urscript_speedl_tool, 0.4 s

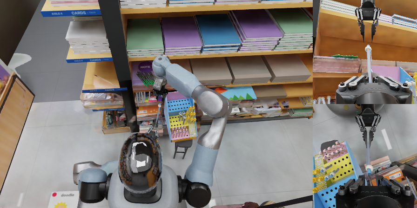R 28 981 675, -1 100 -3, -96 0 29, 25. L 8 1093 602, 27 -28 92, 96 0 -29, 9. Camera 1286, 0 83 55, 100 0 0

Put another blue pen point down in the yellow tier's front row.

speedl(in_tool([0.000, 0.001, 0.040, 0.04, 0.00, -0.05]), a=5) # right
rq_move(193) # right
speedl(in_tool([-0.001, 0.001, -0.001, 0.00, 0.00, 0.00]), a=5) # left
rq_move(255) # left
